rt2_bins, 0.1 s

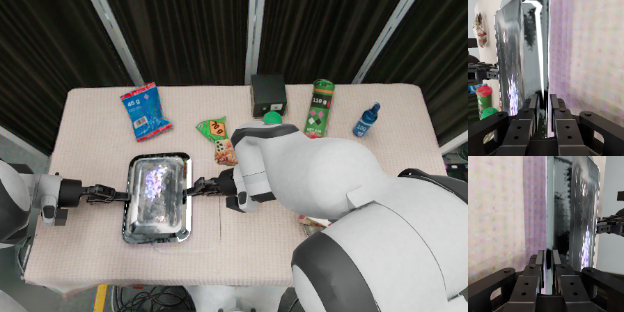R 427 151 32, -11 86 -49, -6 49 87, 7. L 400 353 33, 10 -87 -48, -5 48 -88, 11. Camera 182 29 879, 39 1 -92, 5 -100 1

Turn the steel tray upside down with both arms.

0 128 128 128 128 128 128 255 128 128 128 128 128 129 255
